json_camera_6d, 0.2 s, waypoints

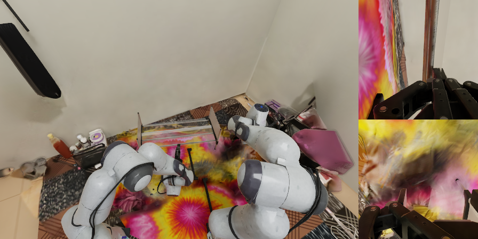R 392 143 1086, -1 59 81, -100 4 -4, 88. L -4 188 1190, 9 -73 68, 0 -68 -73, 2. Camera 1131, 1 -66 -75
{"right": {"position": [0.392, 0.143, 1.086], "rotation": [0.053, 0.805, -0.591, -0.999, 0.035, -0.041], "gripper": 0.088}, "left": {"position": [-0.004, 0.188, 1.190], "rotation": [-0.996, -0.068, 0.066, -0.002, -0.682, -0.732], "gripper": 0.002}}

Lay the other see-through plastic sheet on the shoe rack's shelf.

{"right": {"position": [0.392, 0.143, 1.086], "rotation": [0.055, 0.804, -0.592, -0.998, 0.037, -0.042], "gripper": 0.088}, "left": {"position": [-0.004, 0.189, 1.188], "rotation": [-0.995, -0.072, 0.069, -0.001, -0.683, -0.731], "gripper": 0.000}}
